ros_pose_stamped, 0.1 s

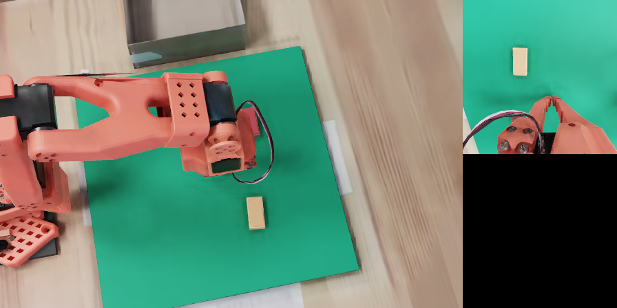R 207 -4 30, -2 0 -100, -100 5 2, 0. Camera 173 -204 664, 6 32 -95, 98 -19 0
pose: {position: {x: 0.2069, y: -0.0042, z: 0.0304}, orientation: {x: 0.690, y: -0.724, z: -0.007, w: 0.010}}
gripper: {position: 0.0000}

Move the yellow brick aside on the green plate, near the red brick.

pose: {position: {x: 0.2065, y: -0.0062, z: 0.0457}, orientation: {x: 0.690, y: -0.724, z: -0.008, w: 0.010}}
